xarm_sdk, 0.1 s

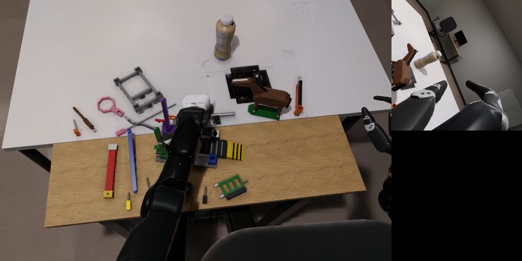R 428 -341 317, 85 52 -2, 25 -38 89, 26, tips -1 92 171, -1 139 178, -14 100 120, -32 100 120, -50 102 118. L 596 -7 13, -1 -27 -96, 100 -1 -1, 32, tips -1 98 165, -5 146 174, 7 102 116, 26 106 115, 44 111 111. Camera 117 64 872, 44 -3 -90, -8 -100 0
right.set_servo_cartesian([428.1, -340.5, 317.3, 91.3, -27.4, 120.8])
right.set_gripper_position(221)
right.move_thumb(-0.7, 92.0, 171.2)
right.move_index(-1.4, 139.0, 178.5)
right.move_middle(-14.3, 100.1, 119.8)
right.move_ring(-32.0, 99.9, 119.5)
right.move_little(-50.3, 102.4, 118.4)
left.set_servo_cartesian([596.3, -7.0, 13.0, -179.6, 15.8, 89.5])
left.set_gripper_position(281)
left.move_thumb(-1.2, 97.6, 164.9)
left.move_index(-4.8, 145.5, 174.4)
left.move_middle(7.3, 102.1, 116.0)
left.move_ring(26.2, 106.3, 114.8)
left.move_little(44.2, 110.9, 111.4)

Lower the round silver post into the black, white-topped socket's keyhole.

right.set_servo_cartesian([428.2, -340.5, 317.1, 91.3, -27.4, 120.8])
right.set_gripper_position(269)
right.move_index(-1.3, 138.1, 178.3)
right.move_ring(-32.0, 100.0, 119.4)
left.set_servo_cartesian([596.7, -6.8, 11.5, -179.8, 15.8, 89.7])
left.set_gripper_position(268)
left.move_thumb(-1.2, 97.7, 164.9)
left.move_index(-4.8, 145.4, 174.4)
